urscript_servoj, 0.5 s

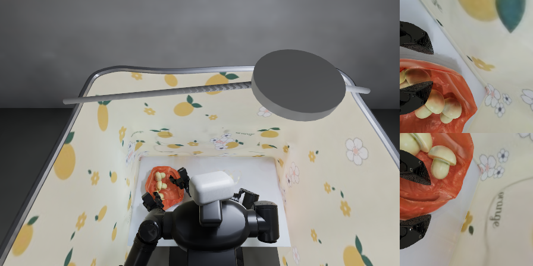R joints -28 -7 72 -88 -50 24 -39, 409 211 49, 64 49 -59, 55 -83 -10, 56. L joints 55 24 0 -141 50 7 57, 241 361 89, 60 45 -66, 65 -76 7, 51. Camera -134 38 1452, 53 0 -85, -2 -100 -1
servoj([-0.4915, -0.1135, 1.2498, -1.5303, -0.8779, 0.4187, -0.6773]) # right
rq_move(100) # right
servoj([0.9581, 0.4263, 0.0053, -2.4548, 0.8779, 0.1247, 1.0007]) # left
rq_move(113) # left

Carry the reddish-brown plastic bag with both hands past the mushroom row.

servoj([-0.5265, -0.1675, 1.1780, -1.8101, -1.0167, 0.6082, -0.8500]) # right
rq_move(96) # right
servoj([1.0778, 0.4604, 0.0718, -2.6664, 0.9235, 0.1720, 1.0933]) # left
rq_move(110) # left
